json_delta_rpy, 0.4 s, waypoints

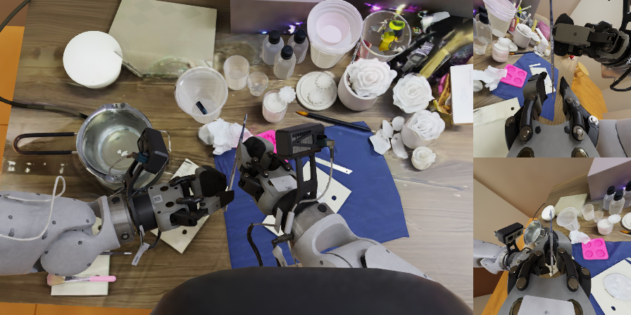R 397 25 224, 75 59 -30, 37 -75 -54, 5. L 344 52 168, 35 -93 -12, -71 -35 61, 23. Camera 181 25 992, 25 1 -97, 5 -100 0

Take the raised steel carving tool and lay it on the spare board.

{"right": {"position": {"x": 0.0, "y": 0.2, "z": 0.3}, "rotation": {"roll": 0.1, "pitch": 0.0, "yaw": 0.1}, "grip": 0.00}, "left": {"position": {"x": 2.0, "y": -4.0, "z": -1.1}, "rotation": {"roll": 0.1, "pitch": 0.0, "yaw": -0.1}, "grip": 0.00}}
